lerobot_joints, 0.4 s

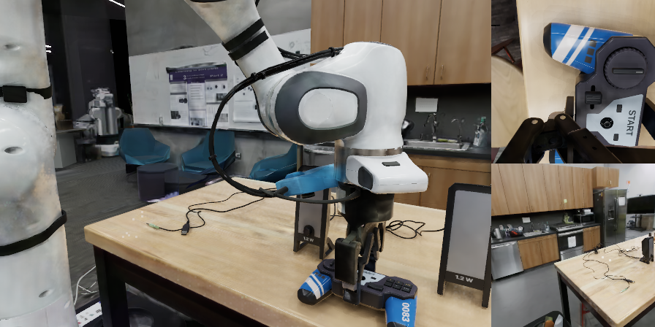R joints -29 1 -21 -144 1 145 43, 292 -358 22, -2 1 -100, 100 -7 -2, 63. Camera -165 -469 305, 81 55 -20, 55 -83 -3
{"j1.pos": -29.1, "j2.pos": 1.4, "j3.pos": -21.4, "j4.pos": -143.6, "j5.pos": 0.9, "j6.pos": 145.1, "j7.pos": 43.0, "grip.pos": 74}

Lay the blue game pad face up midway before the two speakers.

{"j1.pos": -28.9, "j2.pos": 2.0, "j3.pos": -21.2, "j4.pos": -143.6, "j5.pos": 3.0, "j6.pos": 146.7, "j7.pos": 42.1, "grip.pos": 27}
